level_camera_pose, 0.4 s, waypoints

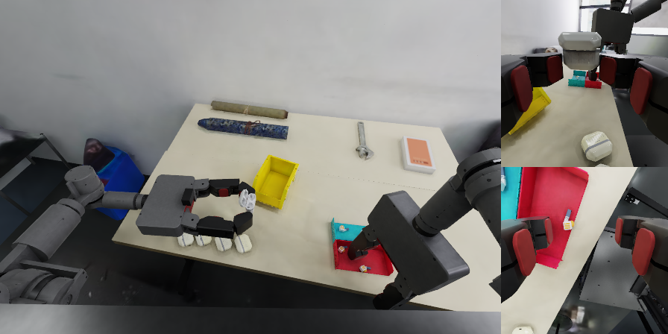R 315 692 218, -1 100 0, 23 0 -97, 106. L -4 556 355, 100 1 -8, -8 0 -100, 37. Base. Camera 1455, -1 74 67, 100 1 0
R579673305499600500523500403106 L499639339600501492492500400037 B500500500

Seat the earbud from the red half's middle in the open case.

R579673305500600500533500406106 L499639339600501492492499400027
